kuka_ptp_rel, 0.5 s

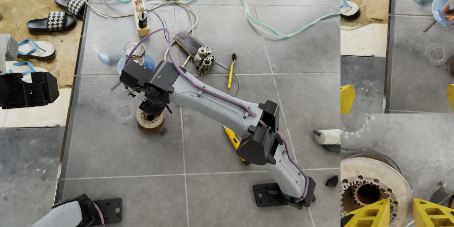R joints 55 143 138 -75 9 -2, 323 92 79, 23 6 -97, 81 -57 16, 22. L joints 13 77 99 -84 7 11, 275 366 306, 48 0 -88, 2 -100 1, 94. Camera 53 90 685, 36 -7 -93, -9 -100 4

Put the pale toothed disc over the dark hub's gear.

R: PTP_REL {A1 0.03, A2 -0.85, A3 -4.68, A4 3.85, A5 0.01, A6 0.06}
R: GRIP(17.3)
